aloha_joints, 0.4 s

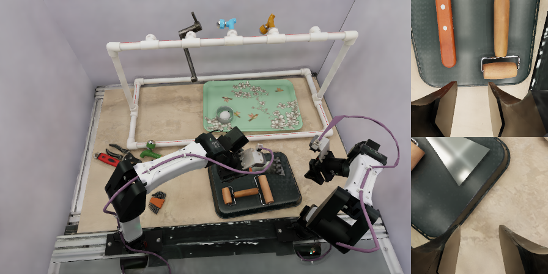R joints -44 66 46 -69 -45 -89, 186 -351 116, 49 50 -71, 71 -71 -1, 45. L joints -60 103 87 -49 11 23, 186 -54 135, 4 -45 -89, -100 -8 0, 37. Camera -155 42 971, 51 -2 -86, -7 -100 -2
[-1.050, 1.795, 1.512, -0.857, 0.190, 0.401, 0.42, -0.764, 1.155, 0.801, -1.208, -0.792, -1.549, 0.50]

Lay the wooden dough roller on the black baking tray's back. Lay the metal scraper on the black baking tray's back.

[-1.047, 1.772, 1.503, -0.877, 0.187, 0.395, 0.43, -0.764, 1.155, 0.801, -1.208, -0.792, -1.549, 0.51]
